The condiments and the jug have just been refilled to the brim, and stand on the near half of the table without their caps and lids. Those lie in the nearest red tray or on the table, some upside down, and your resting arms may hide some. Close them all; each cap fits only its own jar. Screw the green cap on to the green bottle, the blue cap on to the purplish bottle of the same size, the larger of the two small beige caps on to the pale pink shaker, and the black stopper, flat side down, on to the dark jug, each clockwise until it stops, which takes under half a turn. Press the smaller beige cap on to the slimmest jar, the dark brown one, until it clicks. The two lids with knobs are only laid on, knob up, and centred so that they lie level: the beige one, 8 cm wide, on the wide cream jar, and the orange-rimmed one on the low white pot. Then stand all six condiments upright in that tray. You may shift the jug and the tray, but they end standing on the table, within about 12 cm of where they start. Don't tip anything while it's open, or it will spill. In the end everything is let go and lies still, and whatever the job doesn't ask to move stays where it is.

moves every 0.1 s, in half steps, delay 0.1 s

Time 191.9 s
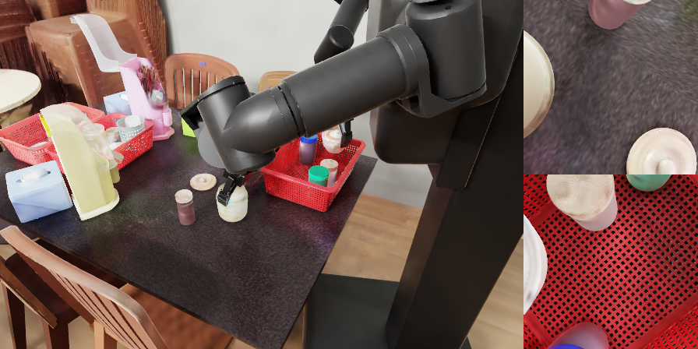C534 R556644500501600499463501593085e582539561 L478657452470594517548499588084e491563368

R501510504 L497500503
R501506504 L496502501500502500514e505510497
L496502501500502500513e505510495
L496500499500498500510
L492496502
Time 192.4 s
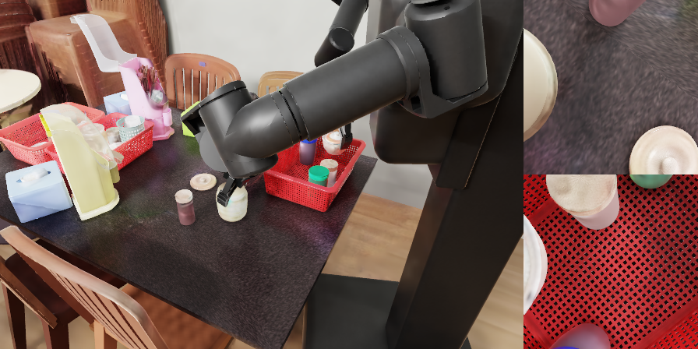C534 R556645501501600499463501593085e581539561 L478658452471594517548499588096e492565368

L494496501
L496498501
hold
hold
hold
